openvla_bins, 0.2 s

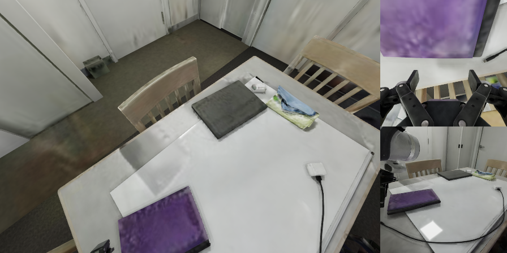R -213 397 358, -23 53 82, 39 82 -42, 88. Camera 544, 0 -45 -89

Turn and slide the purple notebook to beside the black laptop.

127 129 129 128 128 128 254
